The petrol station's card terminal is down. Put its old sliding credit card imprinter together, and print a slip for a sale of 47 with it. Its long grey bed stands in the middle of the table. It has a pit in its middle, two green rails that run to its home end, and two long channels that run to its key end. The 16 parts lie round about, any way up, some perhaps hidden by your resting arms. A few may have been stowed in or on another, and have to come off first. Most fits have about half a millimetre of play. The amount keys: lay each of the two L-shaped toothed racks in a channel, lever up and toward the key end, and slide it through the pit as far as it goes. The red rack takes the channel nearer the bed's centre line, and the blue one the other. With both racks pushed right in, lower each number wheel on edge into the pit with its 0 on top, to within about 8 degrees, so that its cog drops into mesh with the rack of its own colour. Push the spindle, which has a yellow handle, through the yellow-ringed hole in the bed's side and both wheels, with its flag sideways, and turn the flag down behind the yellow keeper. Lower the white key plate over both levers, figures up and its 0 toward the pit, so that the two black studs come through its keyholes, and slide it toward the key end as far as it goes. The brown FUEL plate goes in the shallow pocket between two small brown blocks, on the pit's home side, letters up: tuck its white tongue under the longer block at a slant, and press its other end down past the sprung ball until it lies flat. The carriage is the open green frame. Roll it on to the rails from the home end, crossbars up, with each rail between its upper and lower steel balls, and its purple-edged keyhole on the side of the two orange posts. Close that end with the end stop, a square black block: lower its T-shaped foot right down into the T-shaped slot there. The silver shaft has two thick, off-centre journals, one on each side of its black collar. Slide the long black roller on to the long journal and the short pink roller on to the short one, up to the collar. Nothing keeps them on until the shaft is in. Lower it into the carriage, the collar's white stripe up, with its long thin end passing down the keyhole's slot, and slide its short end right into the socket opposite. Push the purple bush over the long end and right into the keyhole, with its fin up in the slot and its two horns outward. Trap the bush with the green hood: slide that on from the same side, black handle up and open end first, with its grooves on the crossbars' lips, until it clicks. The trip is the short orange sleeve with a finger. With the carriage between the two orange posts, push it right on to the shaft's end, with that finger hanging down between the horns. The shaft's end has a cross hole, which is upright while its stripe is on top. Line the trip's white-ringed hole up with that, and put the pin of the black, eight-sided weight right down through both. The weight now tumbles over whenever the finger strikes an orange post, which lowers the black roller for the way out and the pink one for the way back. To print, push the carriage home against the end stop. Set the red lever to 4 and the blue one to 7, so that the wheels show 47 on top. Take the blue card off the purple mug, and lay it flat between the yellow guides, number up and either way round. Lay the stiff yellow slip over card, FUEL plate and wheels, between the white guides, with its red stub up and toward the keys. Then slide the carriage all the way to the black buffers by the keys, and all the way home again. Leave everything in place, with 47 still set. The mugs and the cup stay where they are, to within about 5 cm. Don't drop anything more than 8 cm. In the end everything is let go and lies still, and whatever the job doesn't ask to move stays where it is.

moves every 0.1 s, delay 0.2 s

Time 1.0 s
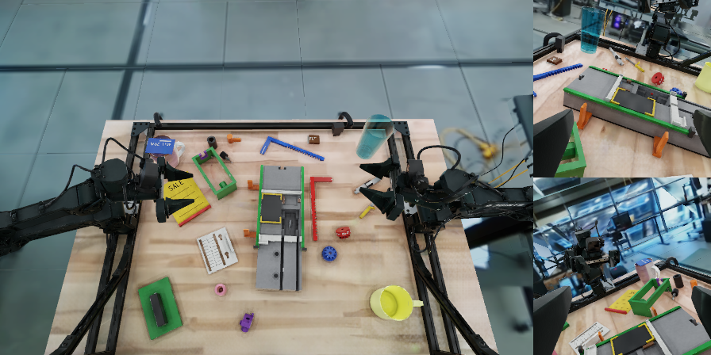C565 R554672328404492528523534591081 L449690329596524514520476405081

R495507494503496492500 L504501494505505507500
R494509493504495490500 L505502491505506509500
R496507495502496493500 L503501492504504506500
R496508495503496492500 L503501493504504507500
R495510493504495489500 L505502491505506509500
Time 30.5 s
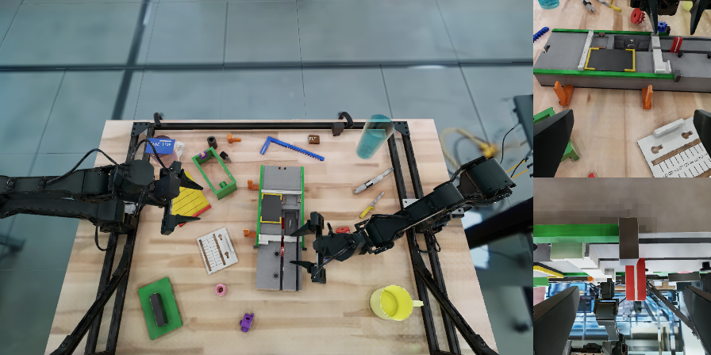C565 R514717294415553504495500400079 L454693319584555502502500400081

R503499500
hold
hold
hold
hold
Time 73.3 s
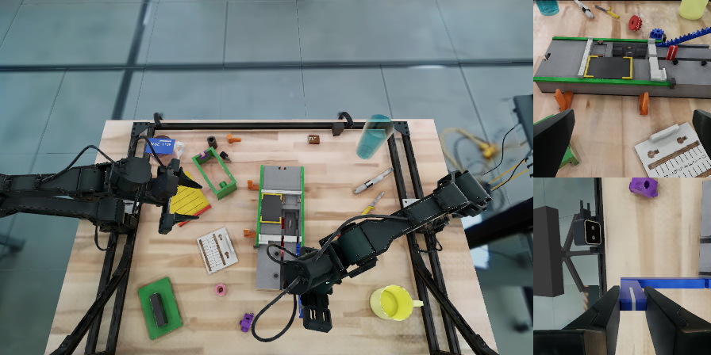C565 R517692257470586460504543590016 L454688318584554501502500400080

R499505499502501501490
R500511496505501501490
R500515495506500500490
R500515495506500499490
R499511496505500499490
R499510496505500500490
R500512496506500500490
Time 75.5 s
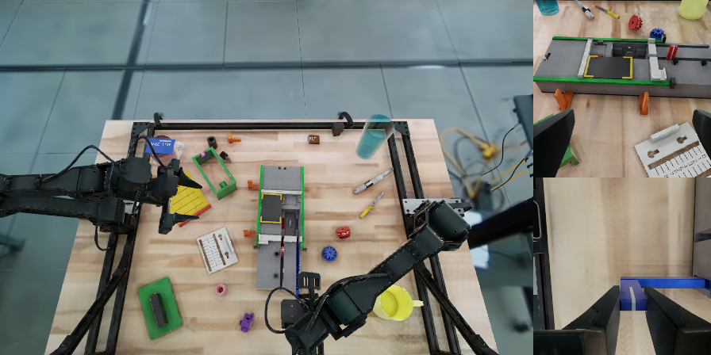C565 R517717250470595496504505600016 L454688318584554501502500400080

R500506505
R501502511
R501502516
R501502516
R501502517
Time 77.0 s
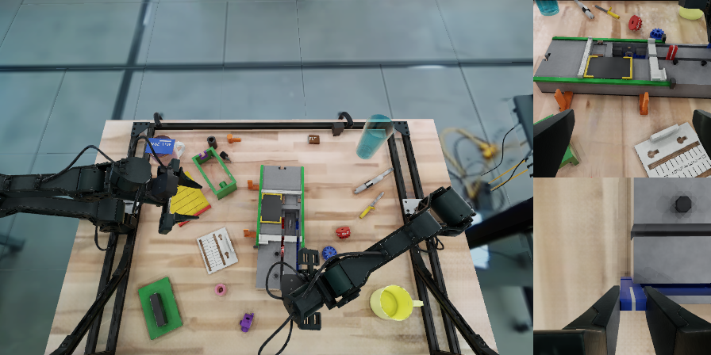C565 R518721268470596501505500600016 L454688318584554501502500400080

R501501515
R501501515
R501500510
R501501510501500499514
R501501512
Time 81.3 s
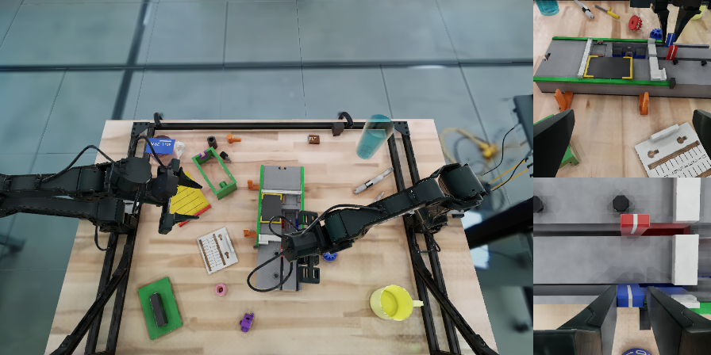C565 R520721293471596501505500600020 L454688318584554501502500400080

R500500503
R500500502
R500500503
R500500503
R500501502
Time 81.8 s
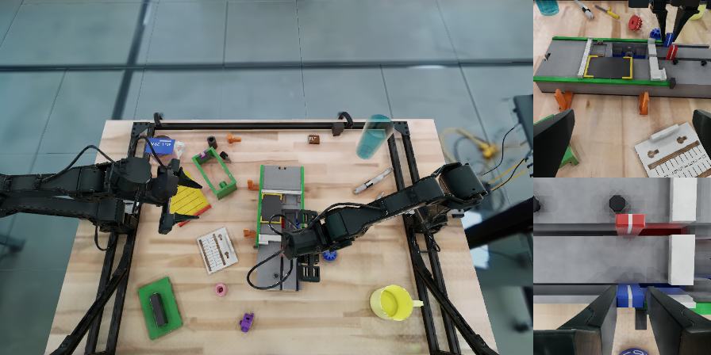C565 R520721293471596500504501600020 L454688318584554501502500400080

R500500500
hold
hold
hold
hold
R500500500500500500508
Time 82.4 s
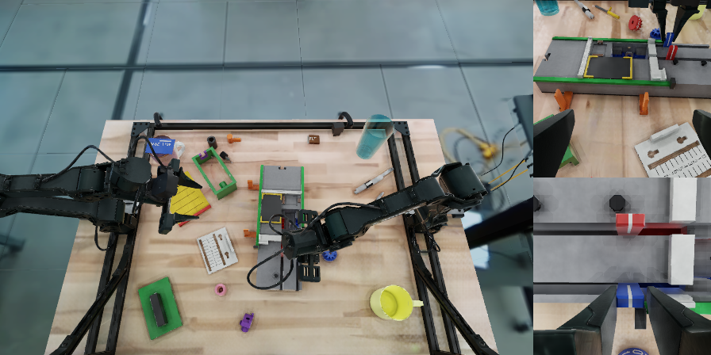C565 R520721293471596500504501600020 L454688318584554501502500400080

R500500500500500500508
R500500500500500500505
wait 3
R503488500
R507477500
R507477500499500500540
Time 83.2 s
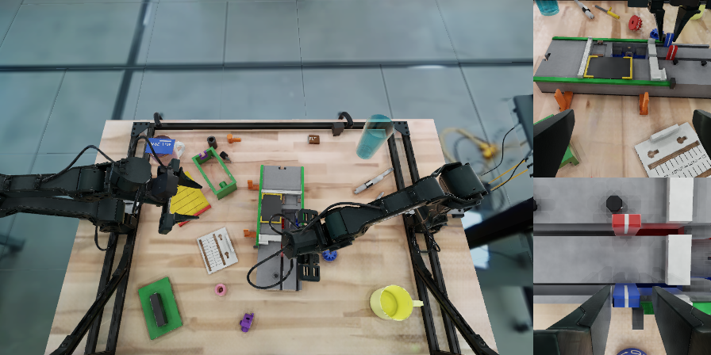C565 R520719294471596501504500600027 L454688318584554501502500400080

R505484499499500500540
R503492500500500500540
R501497500500500501522
R500500500500500500510
hold
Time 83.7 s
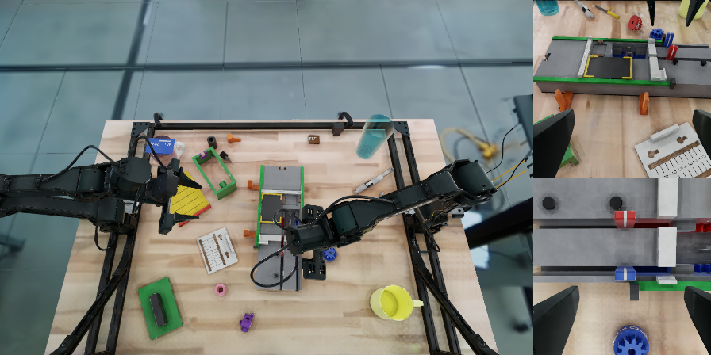C565 R522712294471596500505501600079 L454688318584554501502500400080

hold
hold
hold
R502501500501498500500
R506504499502493498500
R513507499504487495500
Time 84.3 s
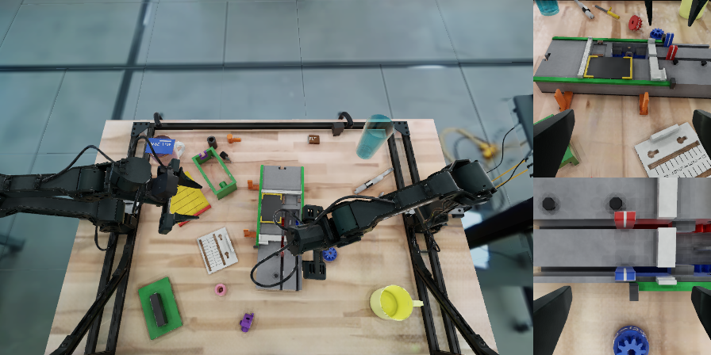C565 R522712293471596500504501600081 L454688318584554501502500400080

R519510498505481493500
R523512498506477491500
R526513499506474490500
R528512499505472490500
R527511499504472490500
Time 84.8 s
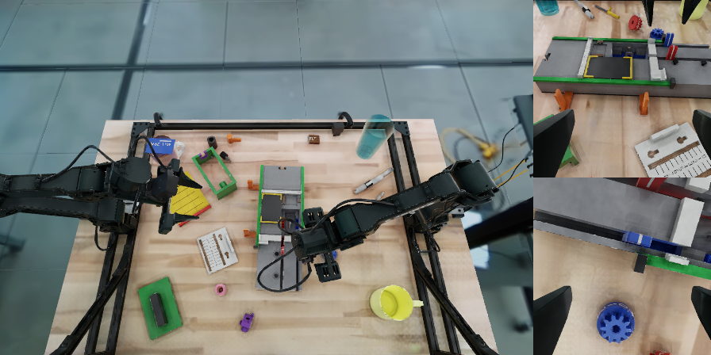C565 R532717293483599501471494596081 L454688318584554501502500400080

R525510499503475491500
R522508500502478492500
R517506500501483493500
R511503500501490496500
R504502500500496498500
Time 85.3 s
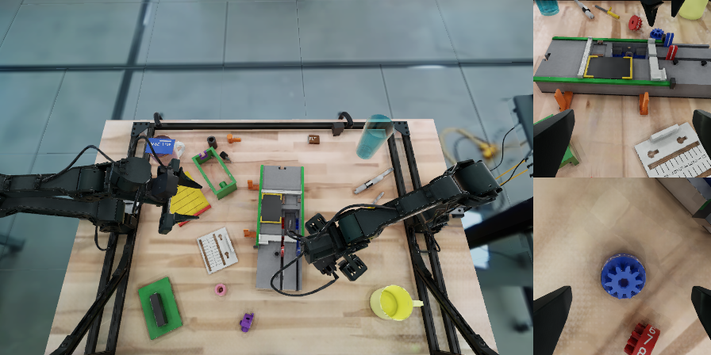C565 R543721293498600500435499576081 L454688318584554501502500400080

hold
hold
hold
hold
R500504500500500500475
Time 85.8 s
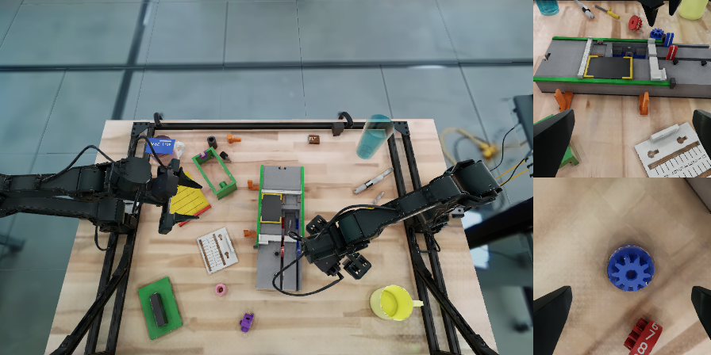C565 R544721293500600500432500574081 L454688318584554501502500400080

R500507501500501500475
R500510501500501500484
R500509501
R500508501
R500505501
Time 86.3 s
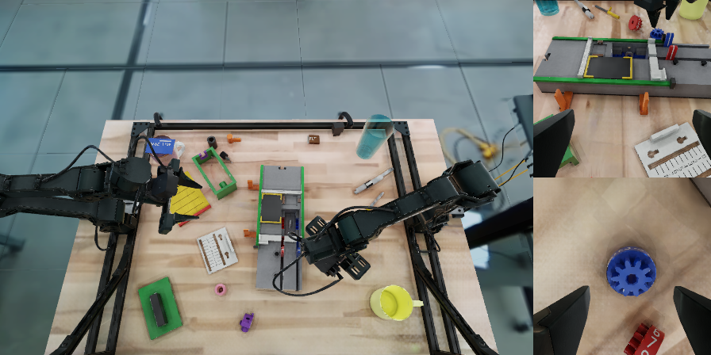C565 R544725293499600500432500574056 L454688318584554501502500400080

R499505500
R500505500
R500506500
R500505500
R500505501
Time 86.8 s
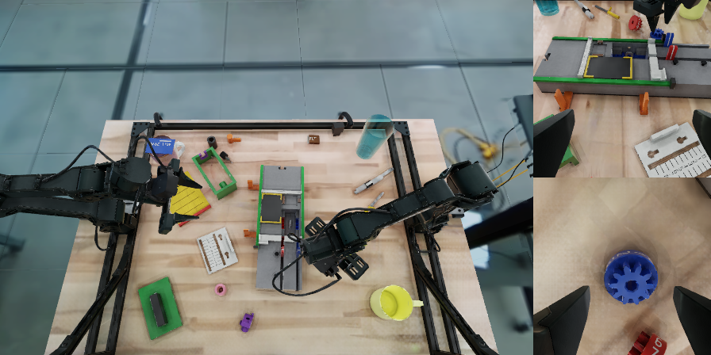C565 R544727293499600500433500574056 L454688318584554501502500400080

R500505501
R500504500
R500504499
R500505500
R500505500
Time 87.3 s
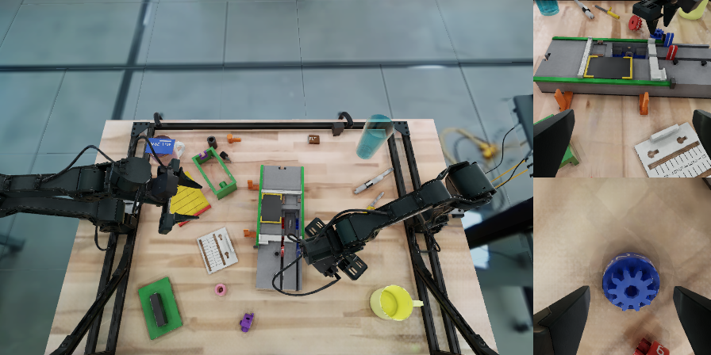C565 R544729293499600500433500574056 L454688318584554501502500400080

R501504501
R500504500
R500504500
R500504500
R500502500500500500460
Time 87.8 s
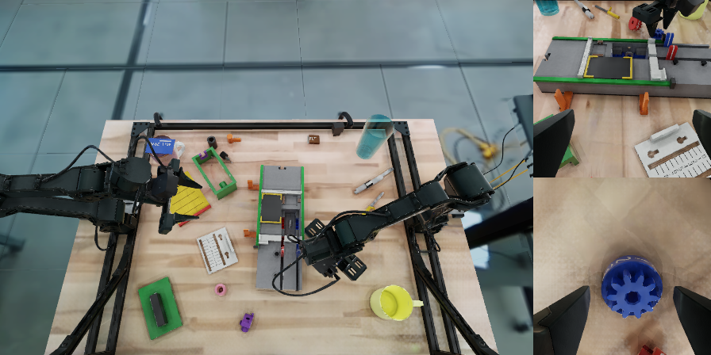C565 R544731293499600500433500574056 L454688318584554501502500400080

R500501500500500501460
R500500500500500500460
R500500500500501500468
R500500500500501500468
R500501500500500500468
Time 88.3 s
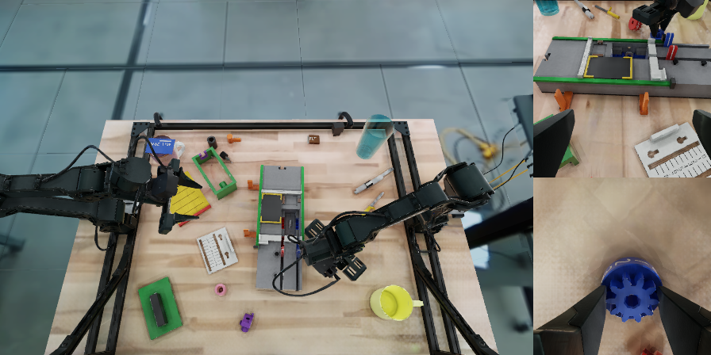C565 R544732293499600500433500574034 L454688318584554501502500400080

hold
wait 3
R506488502
R512475504
R515464505
R516460505
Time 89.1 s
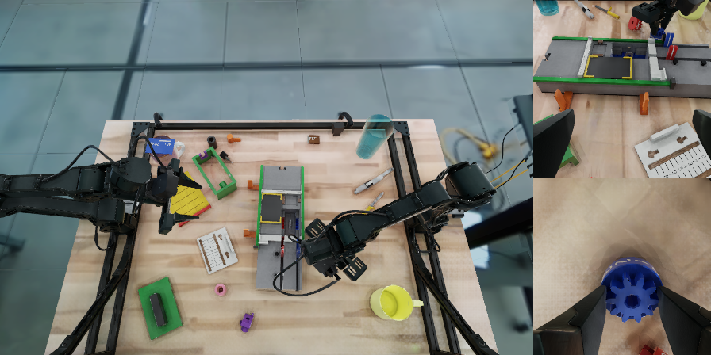C565 R546727294499600500433500574034 L454688318584554501502500400080

R509474503
R503491502
hold
hold
hold
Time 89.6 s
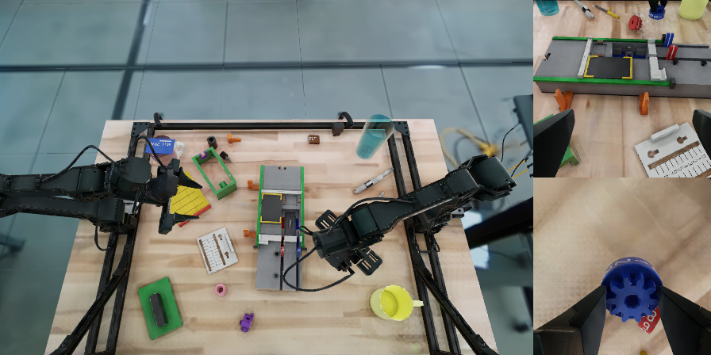C565 R550717295499600500433500574034 L454688318584554501502500400080

hold
R498499500500499502490
R492497501500498506490
R486495504501496512490
R479490505502494518490
R474485507503493523490
R470479509505493527490
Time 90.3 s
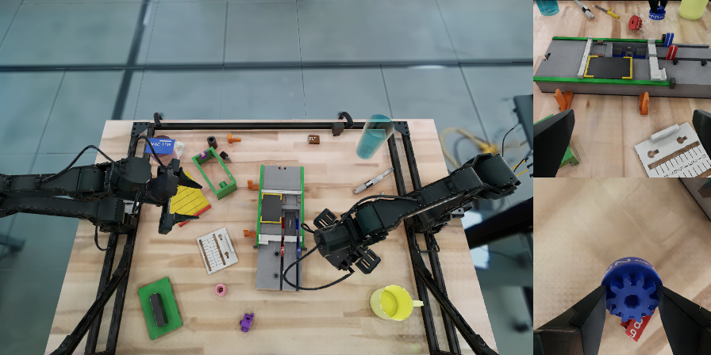C565 R545715296484599500430489571034 L454688318584554501502500400080

R469473510506494530490
R471467511507495531490
R475461513507497532490
R480457515508499531490
R485456516508501529490
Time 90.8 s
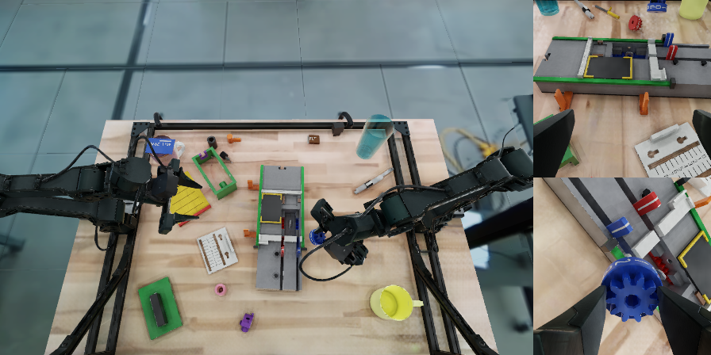C565 R530701301437578505440448560034 L454688318584554501502500400080

R491457516507502527490
R496462515506503523490
R500467513505503519490
R502476510504503514490
R502486506502502508490
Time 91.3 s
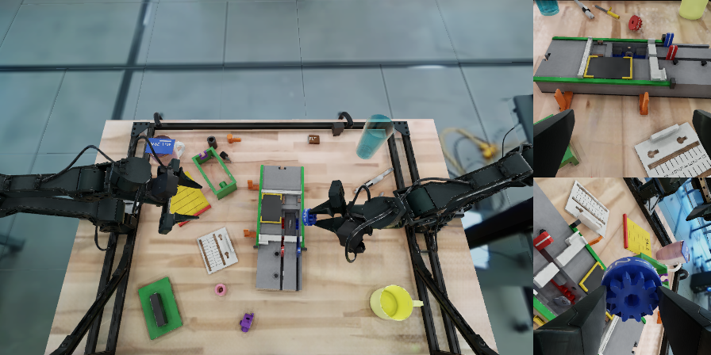C565 R525682308411543514470420553034 L454688318584554501502500400080

R501494502501501503490
R500499501
hold
hold
hold
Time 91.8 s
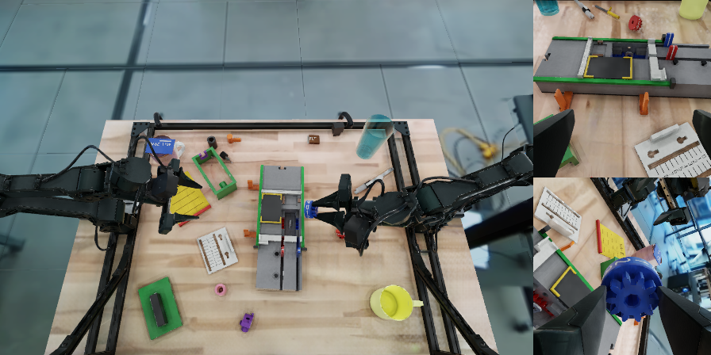C565 R526678310408536517478417552034 L454688318584554501502500400080

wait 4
L502499500
L506492500501501500500
L513486499
L520480499502502501500
L526476498502502501500
L533473497502503501500
L540475496502503502500
L546476496503503503500
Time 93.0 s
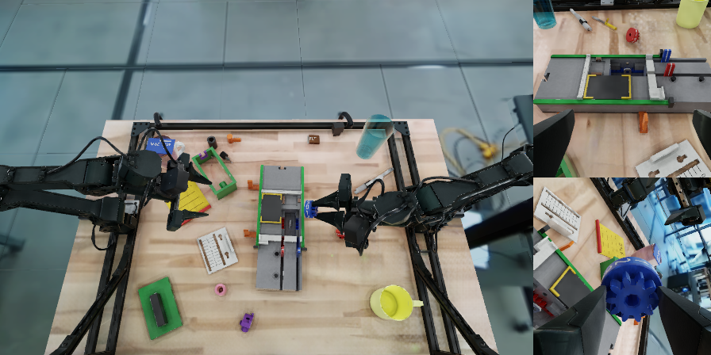C565 R526678310408536517478417552034 L465678317583555500498502400080

L550479495503503503500
L553484494503503502500
L554489493503504502500
L554494492503504502500
L551499491502503502500
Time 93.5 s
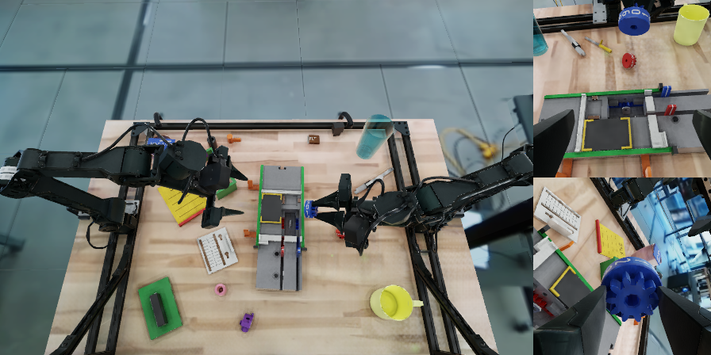C565 R526678310408536517478417552034 L490670315581559498492507401080

L547504492502503502500
L542506492502503502500
L534507493502502501500
L524506495
L514504497501501501500
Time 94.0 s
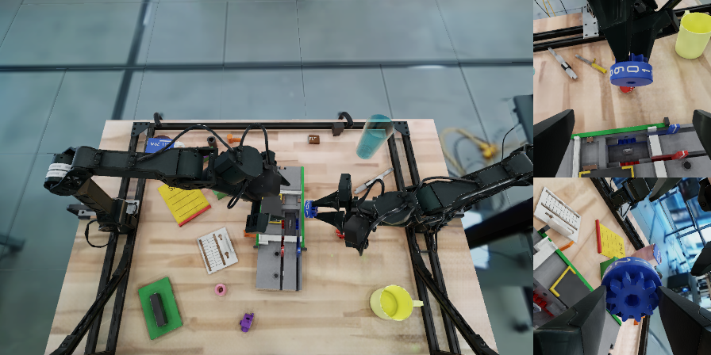C565 R526678310408536517478417552034 L513672311578562495487509401080

L506501498
hold
hold
hold
hold
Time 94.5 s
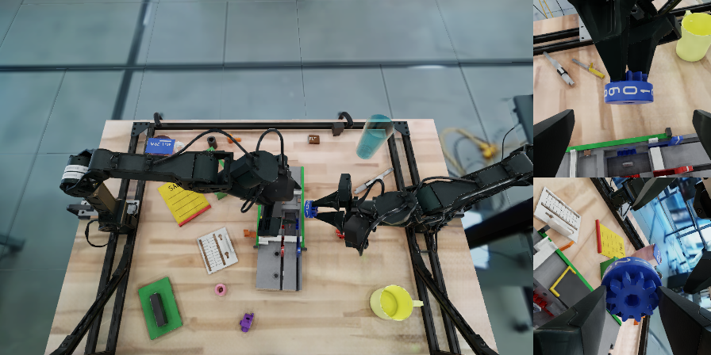C565 R526678310408536517477417552034 L516673310578563496486510402080

hold
L503503500500500500478
L506505500500500499478
L507506501500501499485
L507507501
L506506500
L504503500
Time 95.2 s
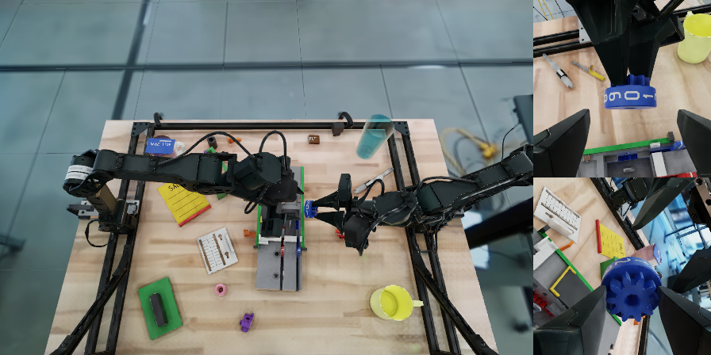C565 R526678310408536517477417552034 L519675310578562495486511402058

L504503499
L504503500
L504504499
L504502499
L504503499
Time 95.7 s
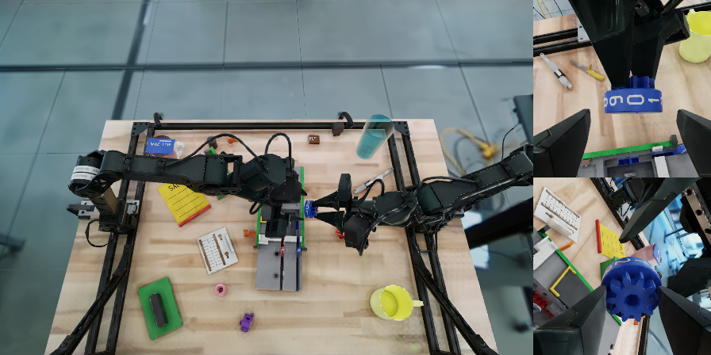C565 R526678310408536517477417552034 L521677310578562495486510402058

L504503500
L504503500
L504503500
L504502500
L504504500
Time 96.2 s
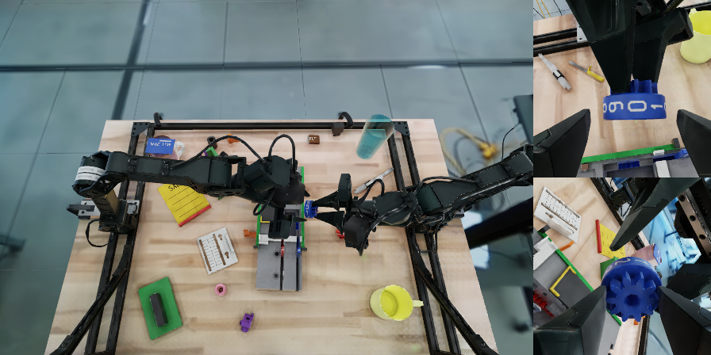C565 R526678310408536517477417552034 L523679310578562495486510402058

L505503499
L504503499
L502501499499500500460
L501500500499500500460
L500500501500500500460
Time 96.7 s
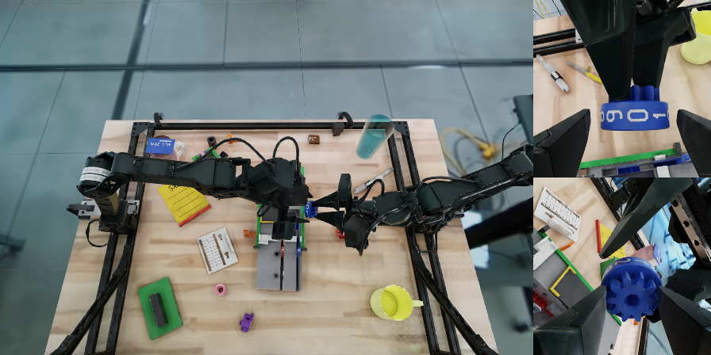C565 R526678310408536517477417552034 L524680310578562495485510402046

L500500500500500500460
L500501500500500500460
L500500500500500500460
hold
hold
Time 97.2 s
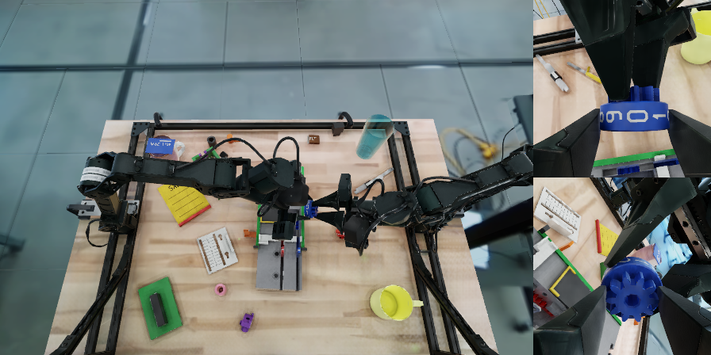C565 R526678310408536517478417552034 L524680310578562495485510402043

hold
hold
R500500500500500500514
R500500500500500500514
R500500500500500500512
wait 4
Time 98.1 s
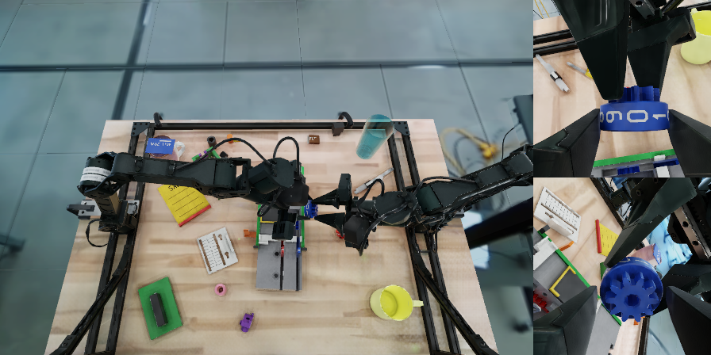C565 R526678310408536517478417552046 L524680310578562495485510402043

R503499500
R506498499
R507498499
R506498499
R505498499
R505498499
R505499499
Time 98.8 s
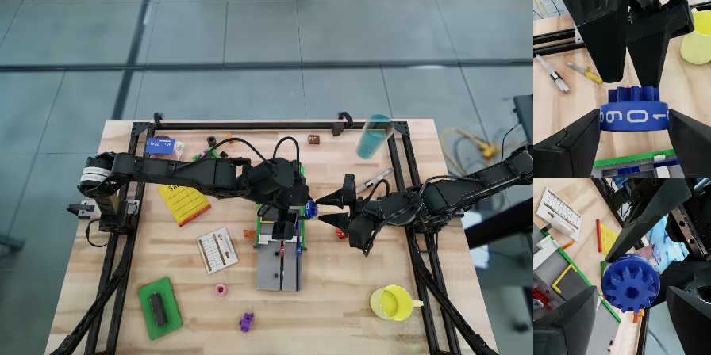C565 R528677309408536517477417551046 L524680310578562495485510402043

R505499500
R504499499
R504499500
R503499500
R503498500499500500535
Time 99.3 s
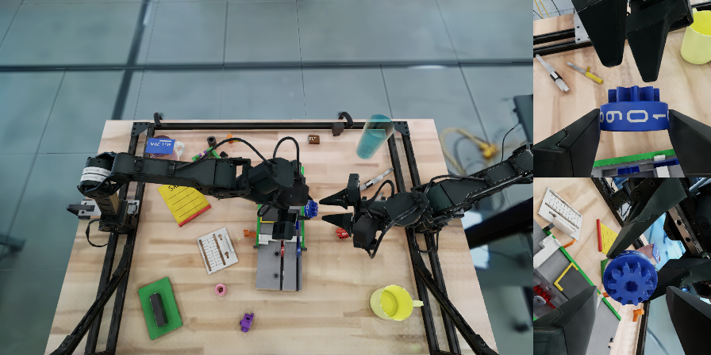C565 R530676309408536517477417551046 L524680310578562495485510402043

R504499499499500500535
R504498499500500500523
R504499499500500500505
R504498500
R504499500
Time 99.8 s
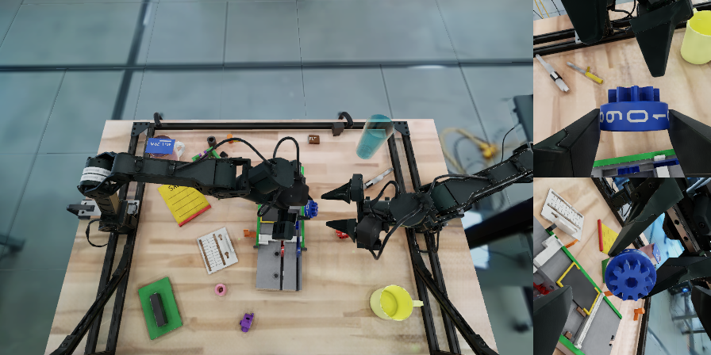C565 R532675308408536517477417551081 L524680310578562495485510402043

R503499500
hold
hold
hold
R501501501498501500500
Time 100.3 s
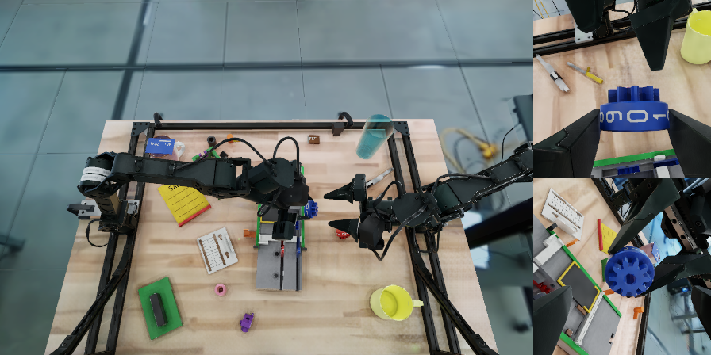C565 R533675308408536517477417552081 L524680310578562495485510402043

R502504504494502499500
R504508508487503499500
R508512511480504498500
R511515512474505498500
R513516512471507497500
R515517511469508496500
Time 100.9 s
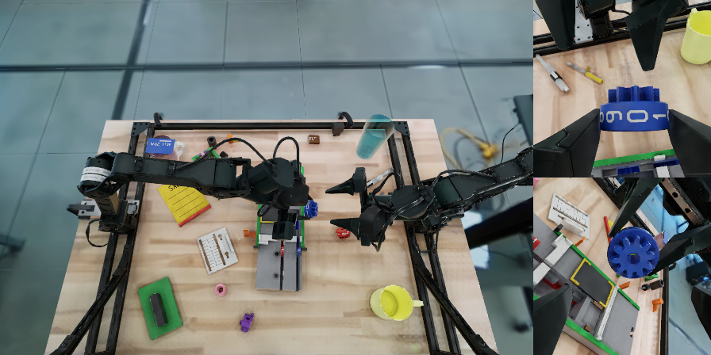C565 R536679313410542513480434572081 L524680310578562495485510402043

R516517509468509496500
R516517508469509496500
R515514505471509497500
R514511504475508497500
R511508502481506498500
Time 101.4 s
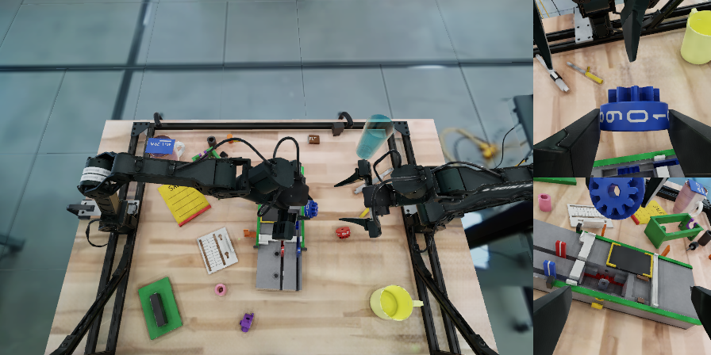C565 R544687317414551503492482598081 L524680310578562495485510402043

R506505501489504499500
R503503499496501499500
hold
hold
hold
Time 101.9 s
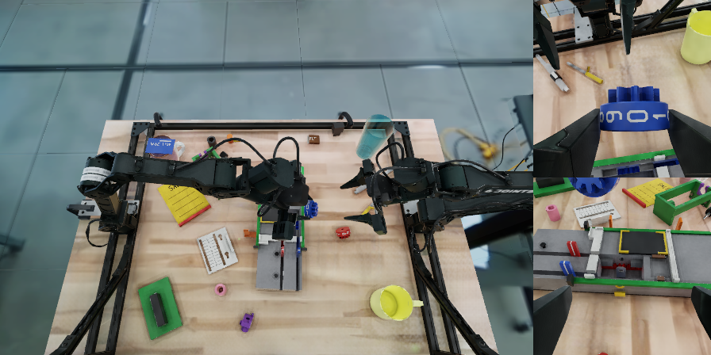C565 R547689318415553499499500600081 L524680310578562495485510402043

hold
L500526503499498507490
L495581510497494523490
L483623515495490536490
L477607512496491533490
L486549505498496515490
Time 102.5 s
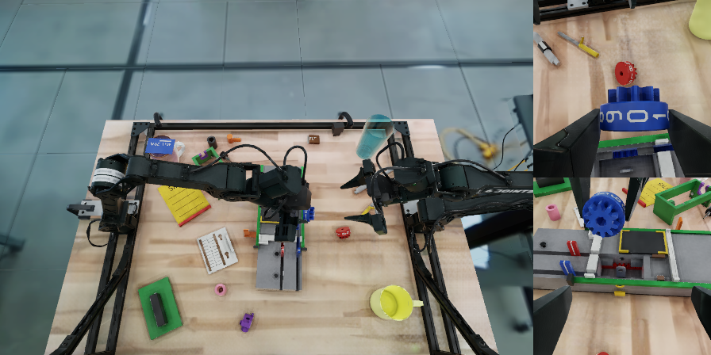C565 R547689318415553499499500600081 L521707313559581497490503401043

L497509501
hold
hold
hold
hold
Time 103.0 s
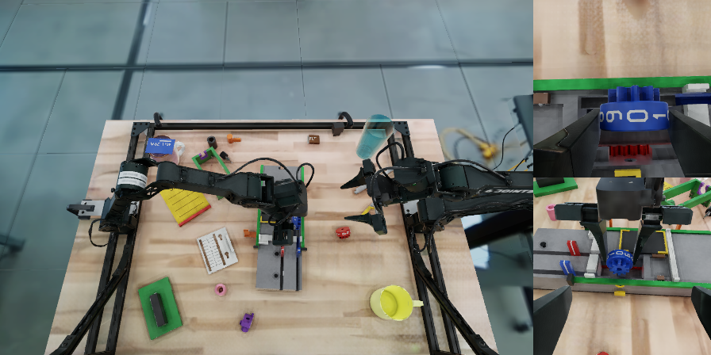C565 R547689318415553499499500600081 L518719314548588498495500400043

hold
L500501501
L500504501
L499504501
L499504501
L500504500
L500505499
L499507499
L500506500
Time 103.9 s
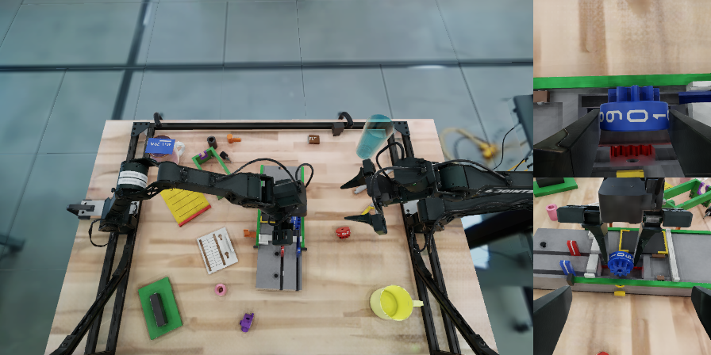C565 R547689318415553499499500600081 L518721315548588498495500400043

L500506500
L500500500
L500500500
hold
hold
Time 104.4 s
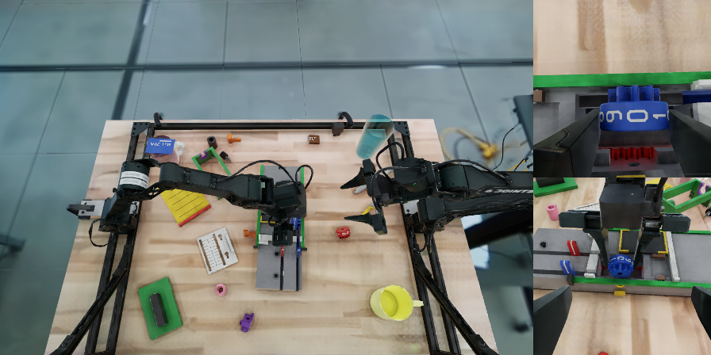C565 R547689318415553499499500600081 L518722315548588498495500400043

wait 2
L499501499
hold
L499501500
hold
L500500500
hold
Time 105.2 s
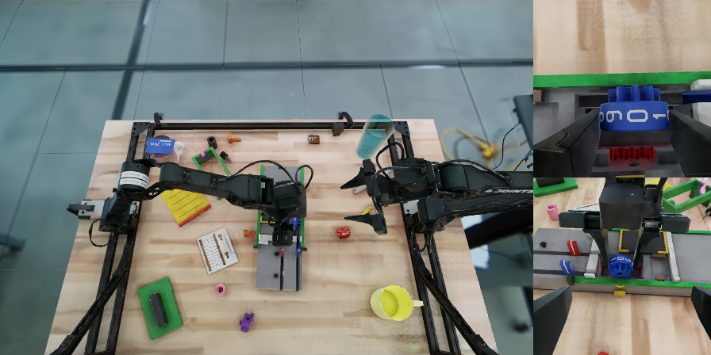C565 R547689318415553499499500600081 L518723315548588498494500400043

L501500500
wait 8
L500502500
L500504500
L499505500
L499505500
L500504500
L499506500
L499506500
L500505500
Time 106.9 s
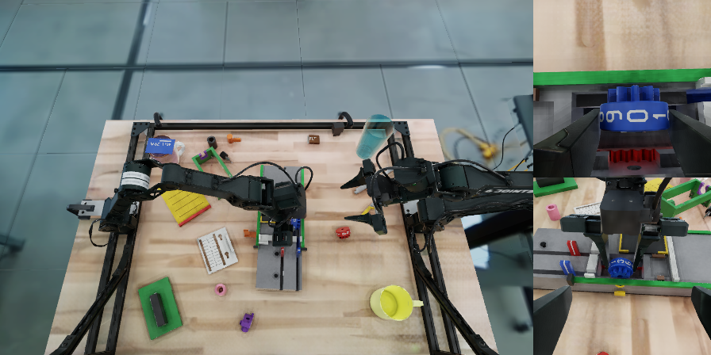C565 R547689318415553499499500600081 L518725315548588498494500400043

L499505500
L499505500
L500500500
L500500500
hold
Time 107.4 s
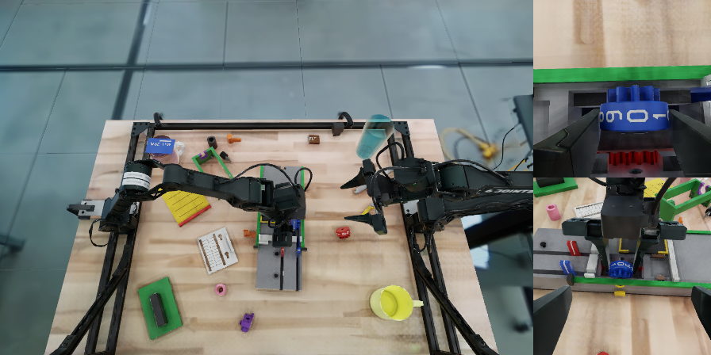C565 R547689318415553499499500600081 L518726315548588498494500400043

hold
hold
L500500500499499497490
L501501499499498494490
L501501499499499496490
hold
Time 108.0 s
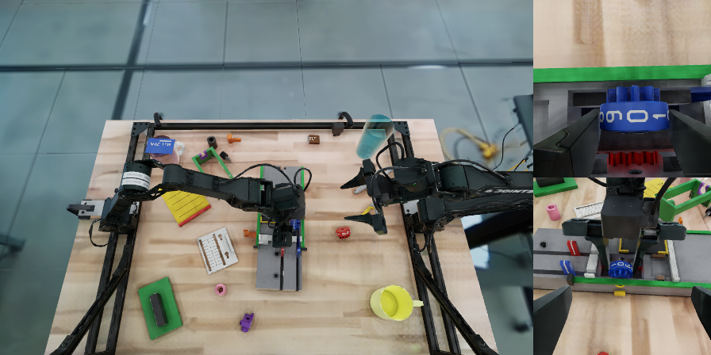C565 R547689318415553499499500600081 L518727315551586497495500400043

hold
hold
L499499500
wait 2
L501499499
hold
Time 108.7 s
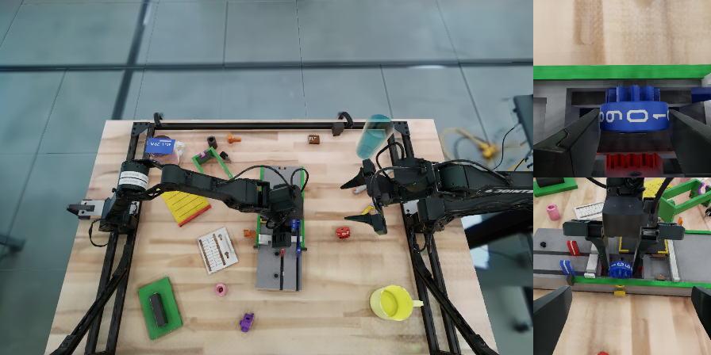C565 R547689318415553499499500600081 L518727315552585497496499400043

hold
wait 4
L500502500
L500504500
L499506500
L500500500
